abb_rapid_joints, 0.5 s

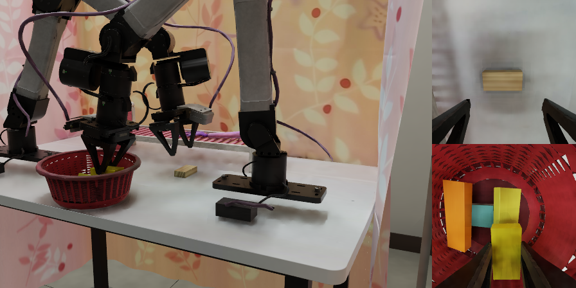R joints 105 95 55 -39 2 15, -76 -4 64, -2 19 -98, 100 1 -1, 28. L joints -69 109 74 -44 3 22, 131 -54 69, 2 -19 -98, -100 1 -3, 75. Camera -689 -517 269, 89 40 -20, 41 -91 1
T_ROB_R: MoveAbsJ [104.7,95.0,55.3,-39.4,1.8,14.5], vmax, fine, tool0;
T_ROB_R: g_MoveTo 28.0;
T_ROB_L: MoveAbsJ [-68.9,109.3,74.4,-44.4,2.6,21.6], vmax, fine, tool0;
T_ROB_L: g_MoveTo 75.5;

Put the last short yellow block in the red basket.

T_ROB_R: MoveAbsJ [105.1,95.4,54.7,-38.2,3.1,15.1], vmax, fine, tool0;
T_ROB_R: g_MoveTo 0.4;
T_ROB_L: MoveAbsJ [-68.1,113.3,74.2,-40.0,4.3,22.5], vmax, fine, tool0;
T_ROB_L: g_MoveTo 76.4;
